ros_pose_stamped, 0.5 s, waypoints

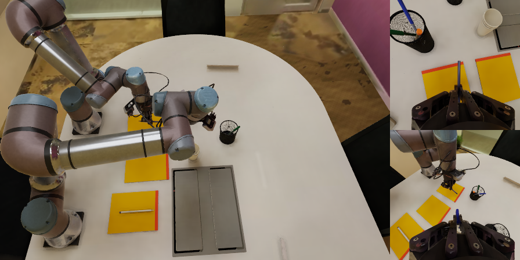R 531 46 293, -26 35 -90, 81 59 0, 9. L 358 209 92, 6 -9 -99, -18 -98 8, 7. Camera 547 -559 1142, 3 56 -83, 100 -6 0
right_pose: {position: {x: 0.5312, y: 0.0462, z: 0.2933}, orientation: {x: -0.442, y: -0.868, z: -0.100, w: 0.201}}
right_gripper: {position: 0.0093}
left_pose: {position: {x: 0.3581, y: 0.2088, z: 0.0918}, orientation: {x: 0.995, y: -0.087, z: 0.032, w: 0.044}}
left_gripper: {position: 0.0072}

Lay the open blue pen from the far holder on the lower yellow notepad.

right_pose: {position: {x: 0.5313, y: 0.0469, z: 0.2932}, orientation: {x: -0.442, y: -0.868, z: -0.100, w: 0.201}}
right_gripper: {position: 0.0000}
left_pose: {position: {x: 0.3188, y: 0.2395, z: 0.0535}, orientation: {x: 0.999, y: 0.035, z: -0.003, w: -0.003}}
left_gripper: {position: 0.0005}
